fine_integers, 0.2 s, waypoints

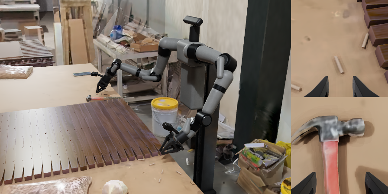R 486 -489 70, 55 -20 -81, -35 -94 0, 48. L 378 474 67, 81 -11 -58, -15 -99 -1, 24. Camera 902 1708 826, -31 -89 -34, -94 34 0
48570,-48913,7042,28468,-5209,9153,4766,37802,47373,6689,27333,-2114,14200,2400

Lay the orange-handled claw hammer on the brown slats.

48561,-48908,7034,28471,-5211,9146,4735,37665,47449,6247,27613,-1105,14342,2442
